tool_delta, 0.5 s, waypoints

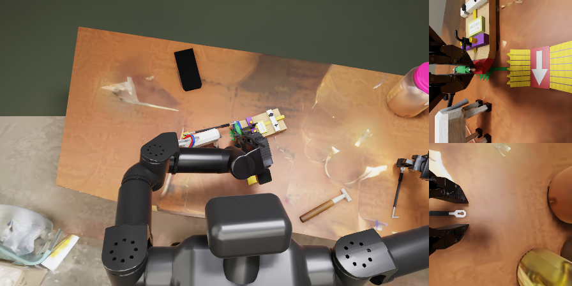R 741 1291 352, 9 96 26, 94 0 -35, 40. L 110 1244 458, -19 82 54, -94 0 -33, 14. Camera 1315, 1 95 32, 100 -1 0

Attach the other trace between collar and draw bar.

R497499509500500500496 L500500500500500500486
